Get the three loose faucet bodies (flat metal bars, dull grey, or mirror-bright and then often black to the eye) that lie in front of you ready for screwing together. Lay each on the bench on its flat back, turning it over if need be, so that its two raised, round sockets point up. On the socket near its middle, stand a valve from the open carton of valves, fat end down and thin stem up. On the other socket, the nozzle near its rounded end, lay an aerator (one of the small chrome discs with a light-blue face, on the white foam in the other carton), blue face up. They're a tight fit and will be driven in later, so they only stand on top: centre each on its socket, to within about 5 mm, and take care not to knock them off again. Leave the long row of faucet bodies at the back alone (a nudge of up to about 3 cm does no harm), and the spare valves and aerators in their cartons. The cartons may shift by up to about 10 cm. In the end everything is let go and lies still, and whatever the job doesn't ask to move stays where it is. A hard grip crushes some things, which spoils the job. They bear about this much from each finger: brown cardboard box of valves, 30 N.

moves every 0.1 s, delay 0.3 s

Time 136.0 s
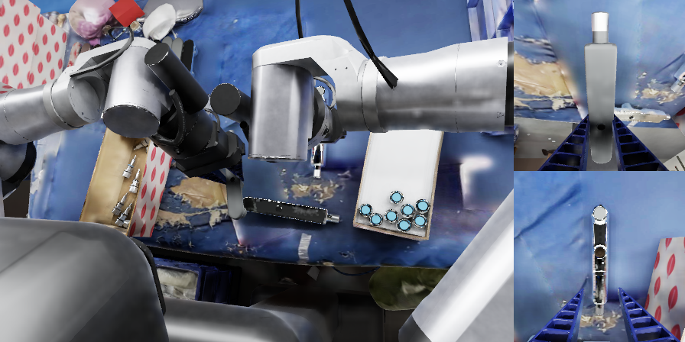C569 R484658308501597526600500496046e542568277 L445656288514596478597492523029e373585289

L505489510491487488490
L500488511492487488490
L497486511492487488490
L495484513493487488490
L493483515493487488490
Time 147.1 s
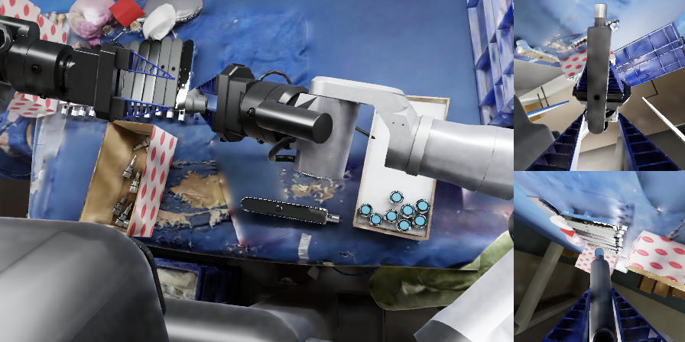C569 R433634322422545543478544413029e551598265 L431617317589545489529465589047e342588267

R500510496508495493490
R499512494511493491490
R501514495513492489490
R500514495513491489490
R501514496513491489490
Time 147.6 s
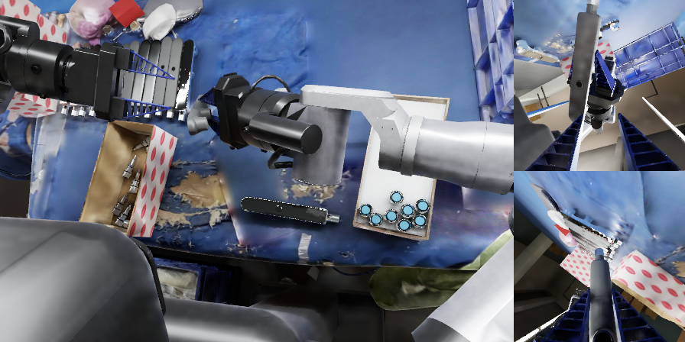C569 R433640321425550544496563422029e550596267 L431617317589545489529465589047e342588267

R502514496513492489490
R502513497513492489490
R501512496513491489490
R502512497513491489490
R502512496513491489490
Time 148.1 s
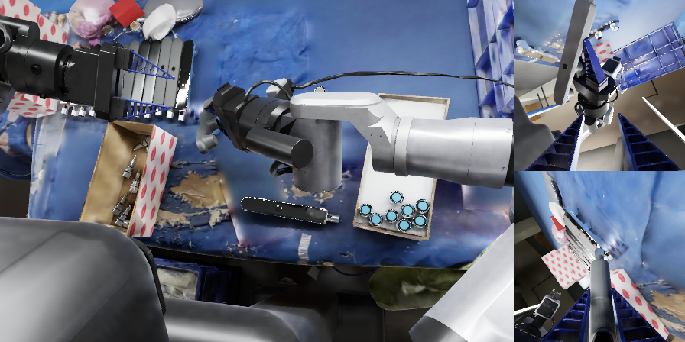C569 R434647319429554546521578441029e549594269 L431617317589545489529465589047e342588267

R502511497513491489490
R503511497513490489490
R504511498513490489490
R504511499512491489490
R503510499512491489490
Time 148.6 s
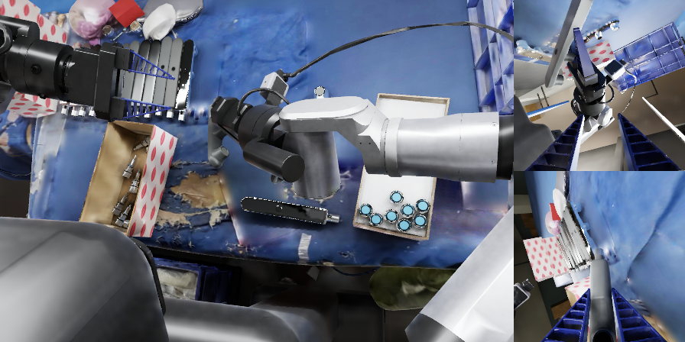C569 R435652319433556548546583467029e547591272 L431617317589545489529465589047e342588267

R503508499513491489490
R504508500513491489490
R504508499513490489490
R504508500513490489490
R504508500513490489490
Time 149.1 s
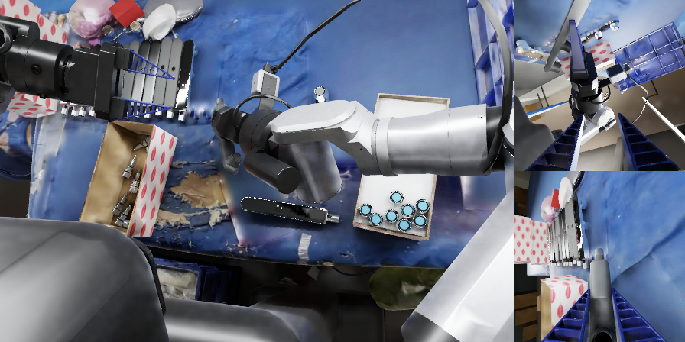C569 R437657319436558551565576495029e544588274 L431617317589545489529465589047e342588267

R504507500513490489490
R505506501512491489490
R504505501512490489490
R504505501513490489490
R505505501513490490490
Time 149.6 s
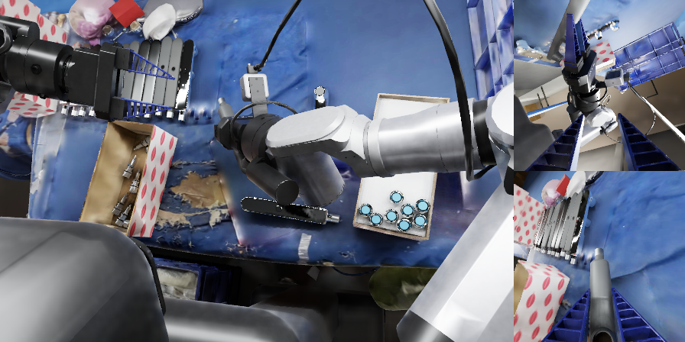C569 R440660320439558553577559524029e542586276 L431617317589545489529465589047e342588267

R505505501512490490490
R504504502512491489490
R504503502513491489490
R504502501513490489490
R505503502513490489490
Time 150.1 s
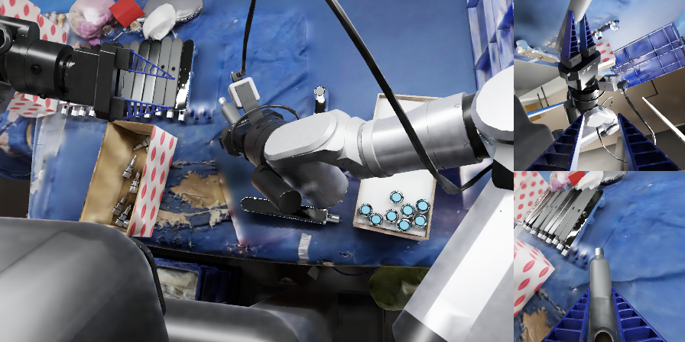C569 R442662321441558556580534549029e540583278 L431617317589545489529465589047e342588267

R503507502511491490490e500508499
R503512501510492491490e501515498
R503515501505496495490
R502517500502499497490
R502517500501499498490
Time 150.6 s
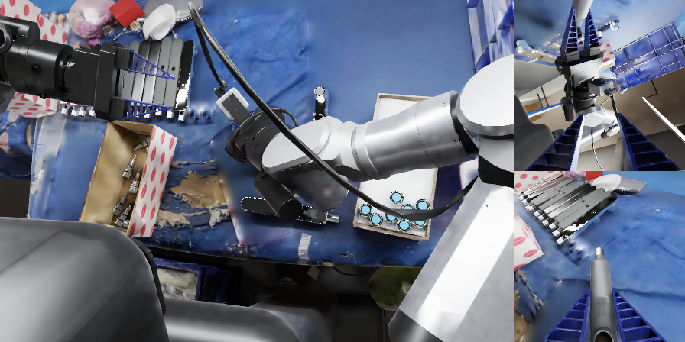C569 R443663323441556559573506568029e538583279 L431617317589545489529465589047e342588267

R502514499e504518494
R502510500e506516494
R501505499500501501518
R501502499500501500518
R501502499500500500515
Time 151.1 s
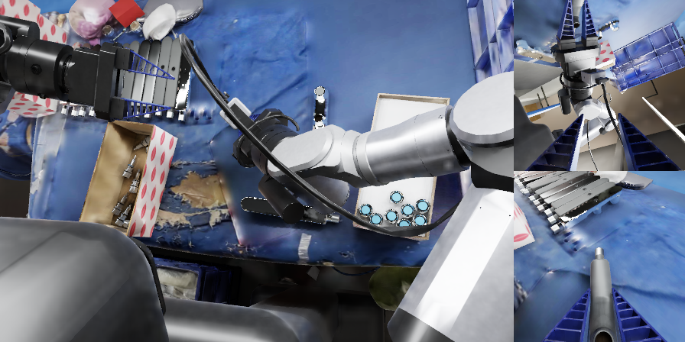C569 R444670323442556559571500571029e538589278 L431617317589545489529465589047e342588267

R501502498
R502502499
R502503499
R501502499
R501502499
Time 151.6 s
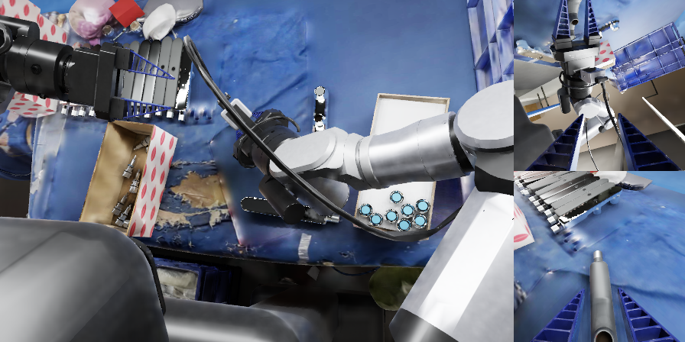C569 R443670323441555559571500571045e539591277 L431617317589545489529465589047e342588267

hold
hold
hold
R503496497
R506491494
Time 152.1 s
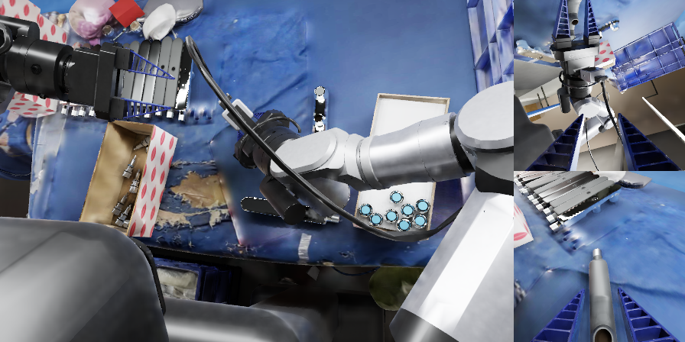C569 R444670323442555559571500570045e540591276 L431617317589545489529465589047e342588267

R509481491
R510473490
R509468490
R508468490
R504474494e510486495
R500481498e506491497
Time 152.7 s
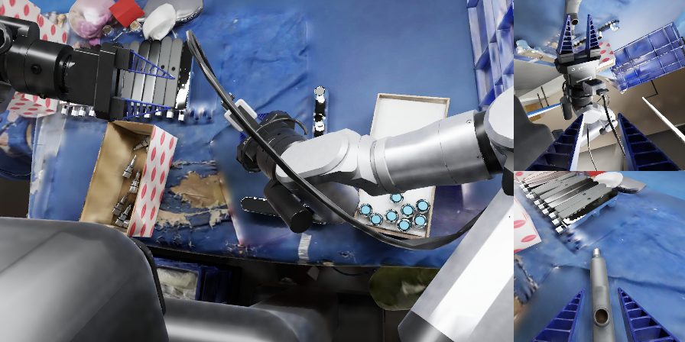C569 R448662319442556559572500570045e544586275 L431617317589545489529465589047e342588267

R499490500
R499495501
R499498501
R499498500
R499498500
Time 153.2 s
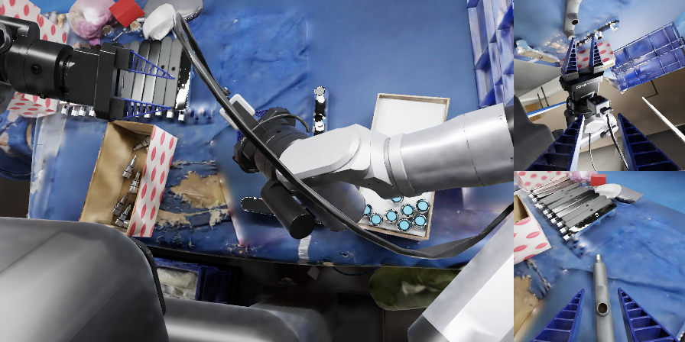C569 R450654317442556559571500570045e548579273 L431617317589545489529465589047e342588267

R499498500
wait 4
R501500501500501499500e499499501
R502501501500501498500e498499502
R501501501499501496500e497500502
R504502502499501494500e495500503
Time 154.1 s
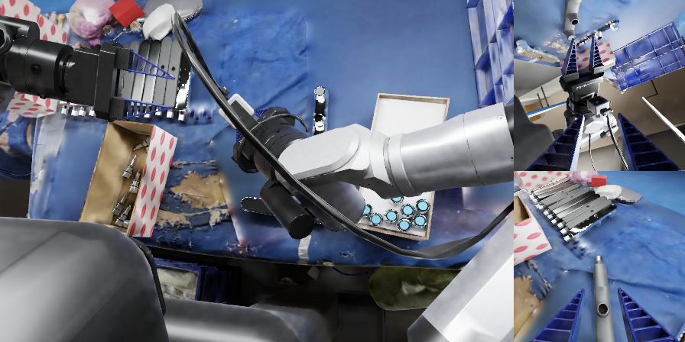C569 R450653317442556559571500570045e547579273 L431617317589545489529465589047e342588267

R504502501499501492500e494500504
R507505498498501490500e493501505
R506505494496499489500e492500505
R508506490495498487500e492500505
R508505486494497485500e490500506
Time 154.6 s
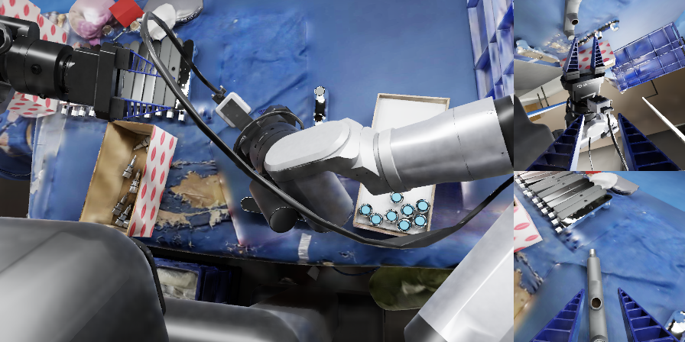C569 R452655317450563559572493569045e545579275 L431617317589545489529465589047e342588267

R509506479492494484500e490500506
R509505474491492485500e490500505
R510504470491490485500e491500505
R510502465490488485500e490500505
R510499462488486486500e490499505
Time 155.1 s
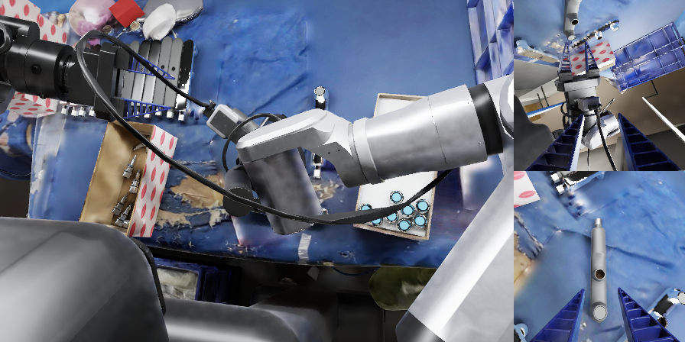C569 R457659308465581546563484576045e541579278 L431617317589545489529465589047e342588267

R510496462488485487500e491499505
R510494464489486489500e491500504
R510493466489486490500e492500504
R509493470490487492500e493500503
R507493476492489494500e495500502
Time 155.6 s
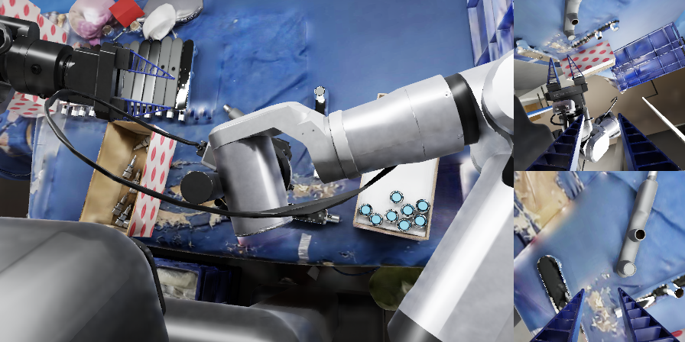C569 R463659289480596520539489591045e536579280 L431617317589545489529465589047e342588267

R506494482495491496500e496500502
R504496490497495498500e498500501
R502499496e499500501
hold
hold
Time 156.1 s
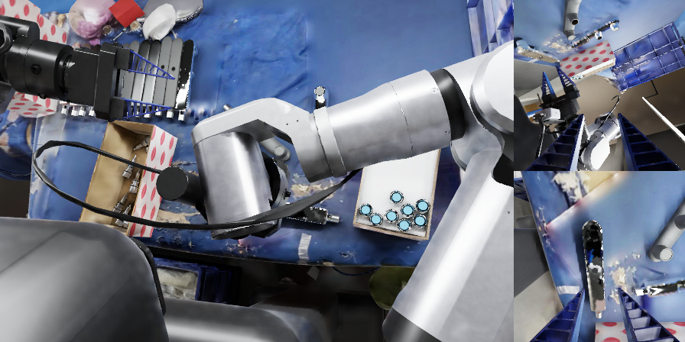C569 R466656276488599503519499598045e534579281 L431617317589545489529465589047e342588267

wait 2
R499506499
R498511498
R497514497
R498515498
R498516498
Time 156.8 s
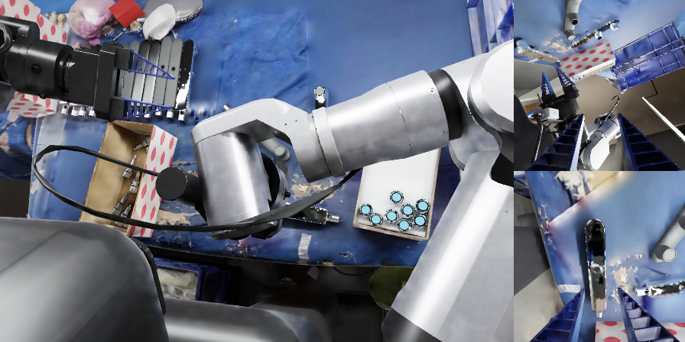C569 R466657275489599502518500598045e533579281 L431617317589545489529465589047e342588267

R497515497
R497515497499501500505
R498515499500501500505
R499515499
R499512498
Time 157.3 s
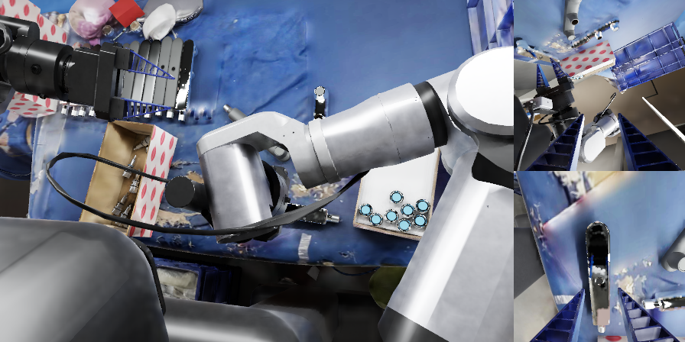C569 R465664275489599502518500598046e532584282 L431617317589545489529465589047e342588267

R499509498
R499505499
R500502499
R500501500499500500460
R500500500499500500460
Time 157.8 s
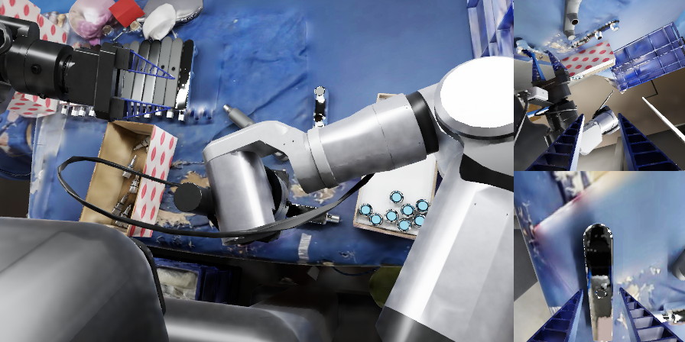C569 R464670275489599503518499598050e530587282 L431617317589545489529465589047e342588267

R500500499500501500464
R500500499500500500472
R500500500500500500472
R500500500500500500472
R500493500
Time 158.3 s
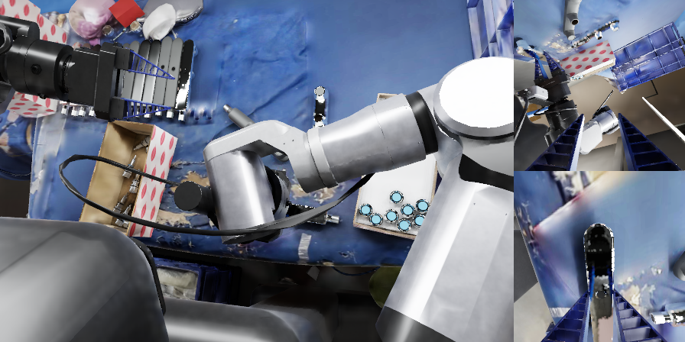C569 R464670275489599502519500598029e530588282 L431617317589545489529465589047e342588267

R500487500
R497473505501500502490
R495463508502500503490
R489455517505499507490
R486451521506499510490
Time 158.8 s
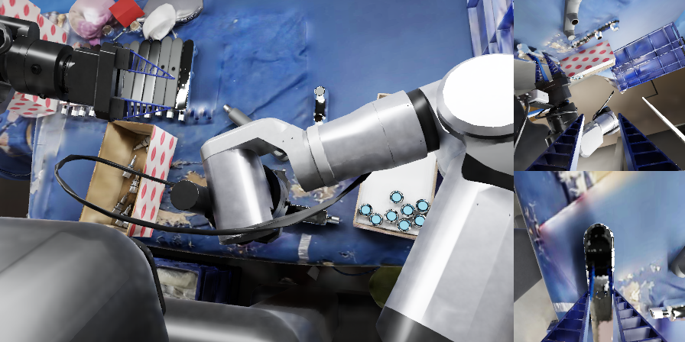C569 R464666274489599501519501598029e531585282 L431617317589545489529465589047e342588267

R484452528508499514490
R483455531509499517490
R487459530508499518490
R489462529508499518490
R492466528508499518490
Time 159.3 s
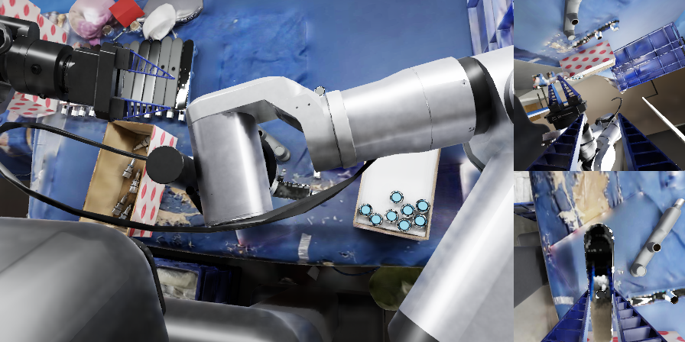C569 R459644284472596510518494598029e538575279 L431617317589545489529465589047e342588267

R494468526508499518490
R497471525508500518490
R497472525509499518490
R499472524508499518490
R500472524508500518490
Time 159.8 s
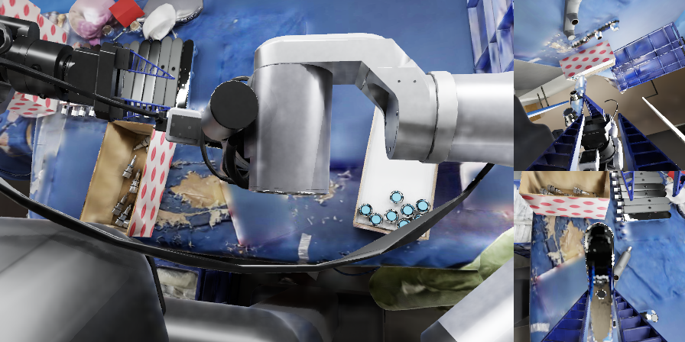C569 R454625299443579523518485597029e554573268 L431617317589545489529465589047e342588267

R500475523507500516490
R500478519506500514490
R501483514504500510490
R501488509503500506490
R500493505502501503490
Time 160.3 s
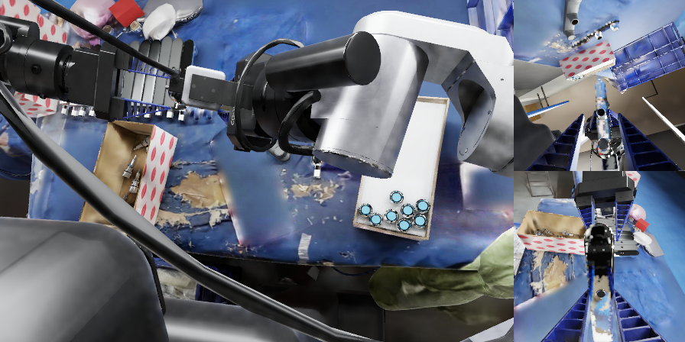C569 R453612310422554531522477595029e563576256 L431617317589545489529465589047e342588267

R500497502
hold
hold
hold
hold
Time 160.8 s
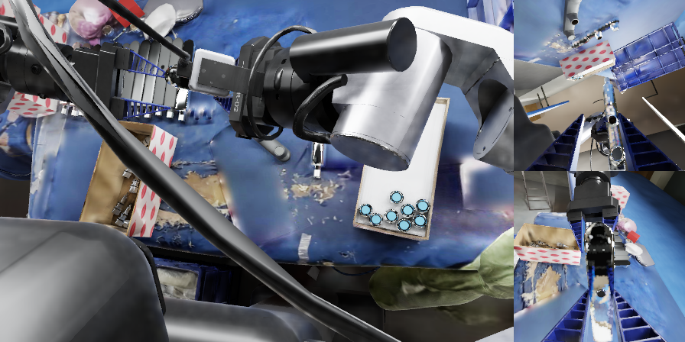C569 R453608313418547533524475594029e565577253 L431617317589545489529465589047e342589267

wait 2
L504500500500501498500e502504501
L512498500498502494500e508515506
L523496499495503489500e517529510
L529494499493503485500e524539511
L530493499491503482500e531544509
L528493499490503481500e534544507
L524495499489502483500e533538503
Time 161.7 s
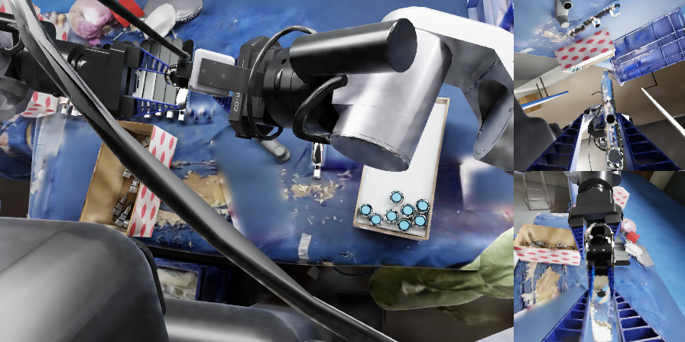C569 R453608313418547534524475594029e565577253 L438615316592534484528466590047e347596269

L518496499490501486500e528530500
L510498500494500491500e518519499
L503499501498500496500e507507499
hold
hold
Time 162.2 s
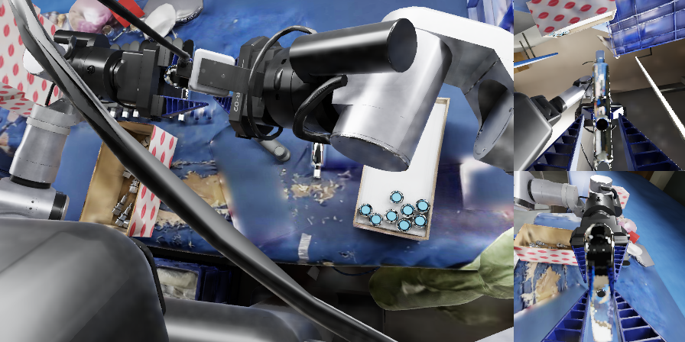C569 R453608313418547534524475594029e565577253 L450613315597504476524474594047e362615271

hold
hold
L507501498
L514503497
L510503497
L508503498
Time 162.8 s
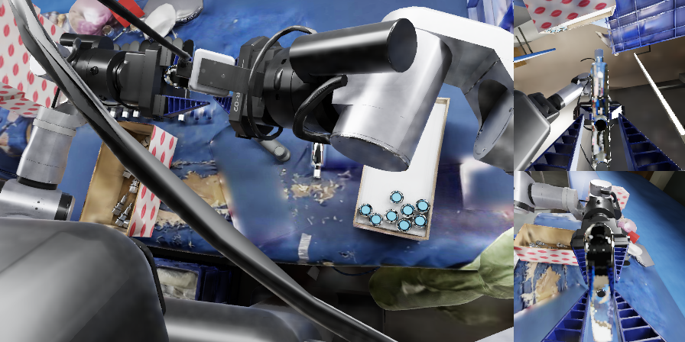C569 R453608313418547534524475594029e565577253 L450613315597502476523475594047e363616271

L509503498
L511502497
L508502498
L507502498
L507502498
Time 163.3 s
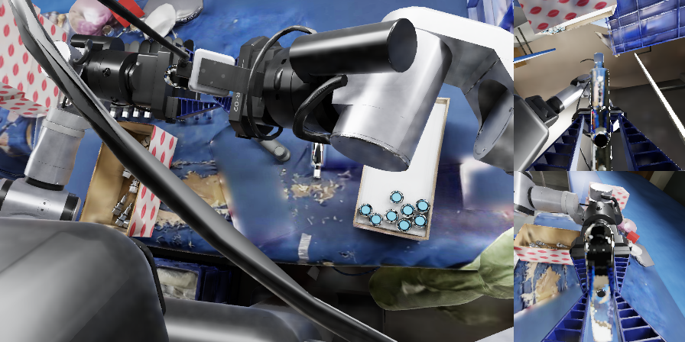C569 R453608313418547534524475594029e565577253 L456614314597502476523474594047e365618271

L507502498
L507501498
L504501499500500500460
L501501499500500500460
L500501500500500500467
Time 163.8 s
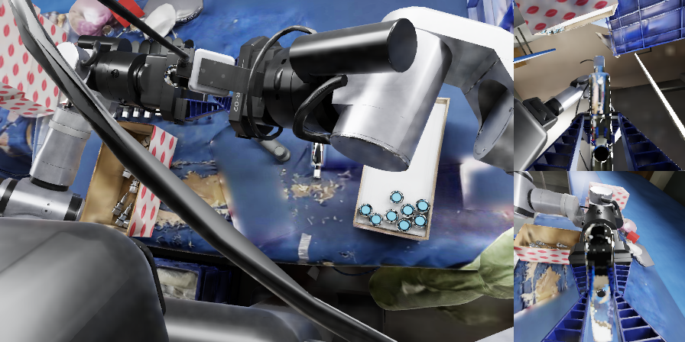C569 R453608313418547534524475594029e565577253 L459614313597502476523474594047e367619271

L500501500500500501472
L500501500500500501472
L500501500500500500472
hold
hold
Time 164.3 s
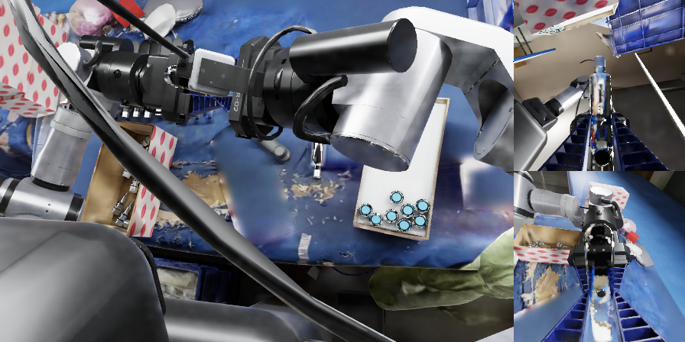C569 R453608313418547534524475594029e565577253 L460614313597502476524474594029e367619271

hold
hold
R500500500500499500520
R500500500500499500520
R500500500499500500517
L500498500
L500498500
L500498500
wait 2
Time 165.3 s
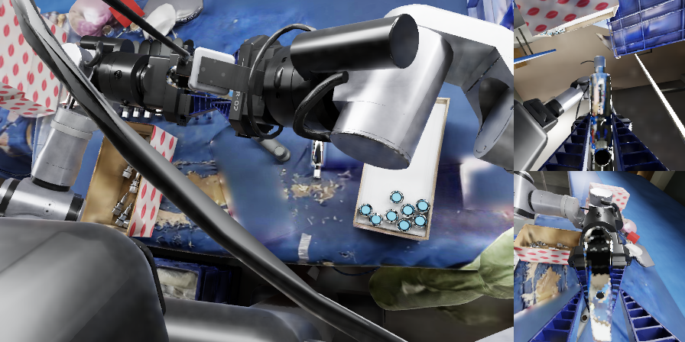C569 R453608313418546533524475594048e565577253 L460615313597502476524474594029e367619271

hold
R504496498
R507492497
R512489496
R513488494
R513489494
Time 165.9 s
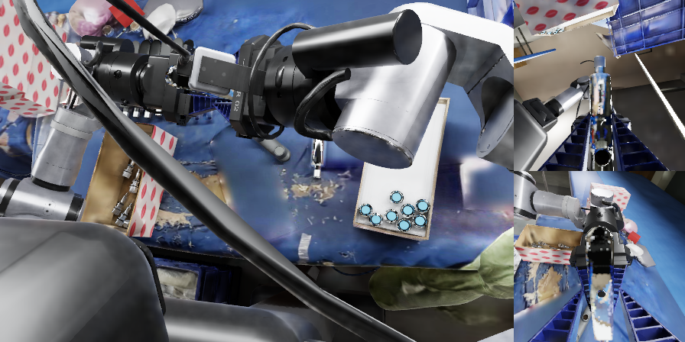C569 R454607313418547533523475594048e565576253 L460615313597502476524474594029e367619271

R510491495
R506495498
R502499499
hold
hold
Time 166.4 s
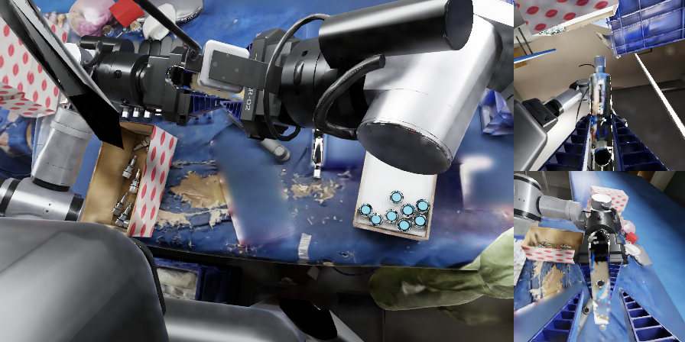C569 R459601310418547533523475594048e568572247 L460614313597502476524474594029e367619271

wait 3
R503505498499500498500e500499499
R509518493496499493500e500497499
R518535485492498487500e500495500
R528546477488498481500e500494500
R539552469485498477500e499492500
R548551463484497475500e500491499
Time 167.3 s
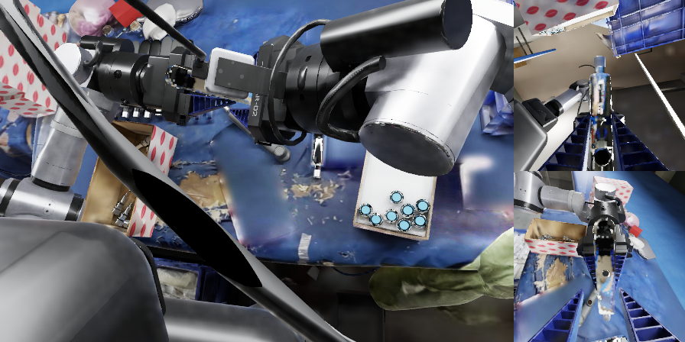C569 R462607307421554530521478595048e568571246 L460614313597502476524474594029e367619271

R555546459483496474500e499491499
R558537459483497474500e499491499
R557526461484498476500e499492499
R551517466486498480500e500493498
R540509474490498485500e500495498
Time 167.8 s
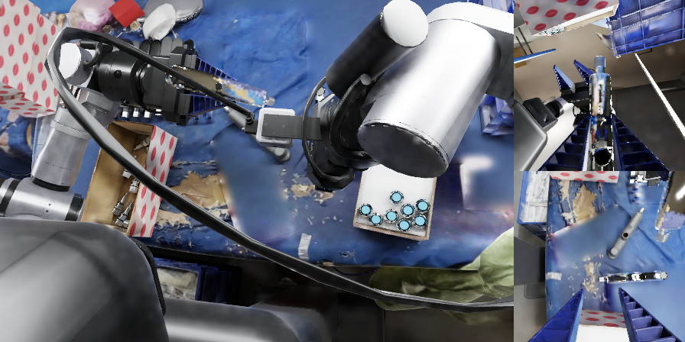C569 R486632289452587505511500599048e568567246 L460614313597502476524474594029e367619271

R524504484494499491500e500497498
R509501494497500497500e500499500
R502500498
R500499500
hold
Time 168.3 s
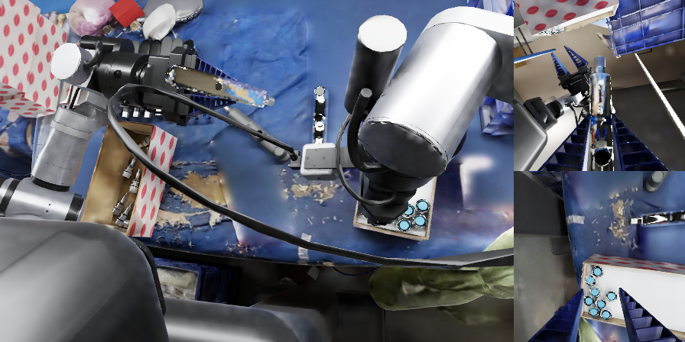C569 R506639275477596486510516598048e568564245 L460614313597502476524474594029e367619271

hold
L503501499502501501490e500498502
L510506494507502504490e501496504
L518512488515505507490e502492508
L525518481523508510490e503487512
L528524478530511512490e504483515
L528530474537515512490e505480517
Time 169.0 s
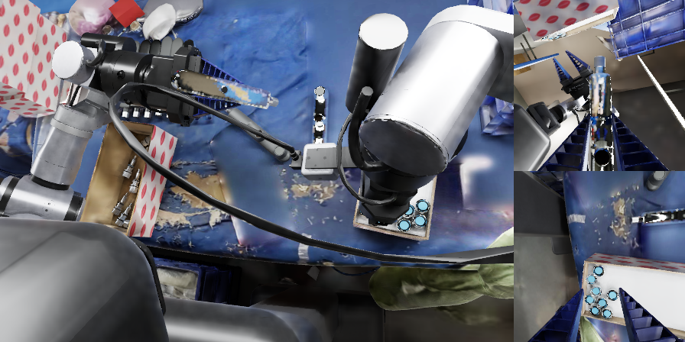C569 R506639275477596486511517598048e568564245 L462616312596507474526468591029e367617273

L525535473542519512490e505477518
L520539472545522512490e505474518
L513540474548525511490e504471517
L506540476548530509490e504470515
L500538479548534507490e505469514
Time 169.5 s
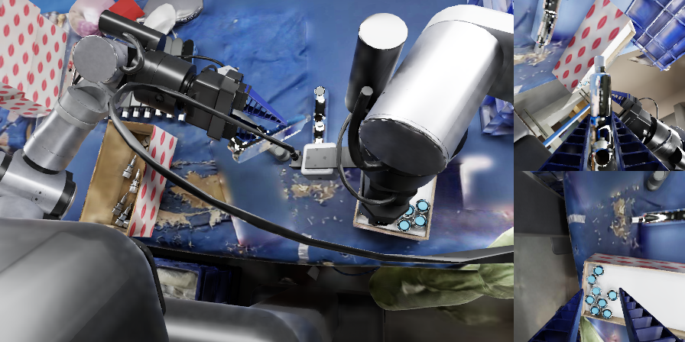C569 R506639275477596486511517598048e568564245 L475632300584544469554429546029e369608280

L494535482546535506490e504468512
L489531483543537505490e503468510
L486527484539538504490e503469508
L484523485535537504490e502470506
L483519485530536503490e502472504
